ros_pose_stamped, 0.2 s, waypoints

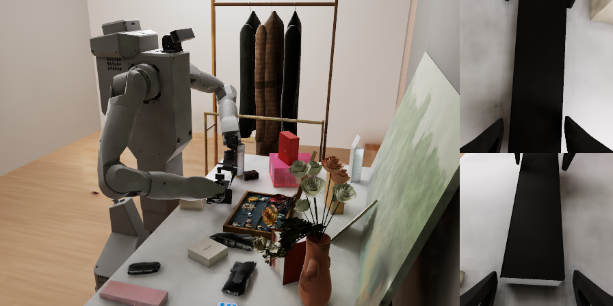R 326 -33 20, -21 78 -58, 97 26 -1, 67. L 299 104 44, -1 -49 -87, -96 -25 15, 55. Camera 946 -1665 888, -31 89 -34, 94 33 0
right_pose: {position: {x: 0.3258, y: -0.0327, z: 0.0205}, orientation: {x: -0.545, y: -0.703, z: -0.275, w: 0.365}}
right_gripper: {position: 0.0673}
left_pose: {position: {x: 0.2990, y: 0.1040, z: 0.0436}, orientation: {x: 0.777, y: -0.576, z: 0.147, w: 0.209}}
left_gripper: {position: 0.0546}

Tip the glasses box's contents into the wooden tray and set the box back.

right_pose: {position: {x: 0.3244, y: -0.0343, z: 0.0199}, orientation: {x: -0.550, y: -0.699, z: -0.279, w: 0.362}}
right_gripper: {position: 0.0684}
left_pose: {position: {x: 0.2964, y: 0.1019, z: 0.0473}, orientation: {x: 0.754, y: -0.609, z: 0.183, w: 0.161}}
left_gripper: {position: 0.0696}
